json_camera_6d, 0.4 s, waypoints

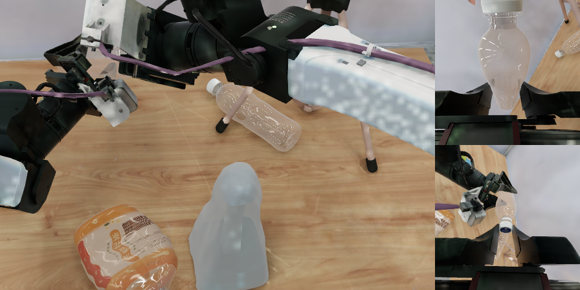R -92 -120 662, -74 -10 67, 13 -99 -1, 29. L -182 -141 761, 55 -74 38, 47 65 60, 58. Camera 707, 0 -65 -76
{"right": {"position": [-0.092, -0.120, 0.662], "rotation": [-0.666, -0.076, -0.742, 0.129, -0.992, -0.014], "gripper": 0.029}, "left": {"position": [-0.182, -0.141, 0.761], "rotation": [0.690, 0.152, -0.708, 0.469, 0.651, 0.597], "gripper": 0.058}}

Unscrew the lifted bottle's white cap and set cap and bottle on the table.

{"right": {"position": [-0.064, -0.114, 0.637], "rotation": [-0.685, 0.102, -0.721, 0.005, -0.990, -0.144], "gripper": 0.000}, "left": {"position": [-0.179, -0.142, 0.757], "rotation": [0.677, 0.167, -0.716, 0.476, 0.644, 0.600], "gripper": 0.017}}
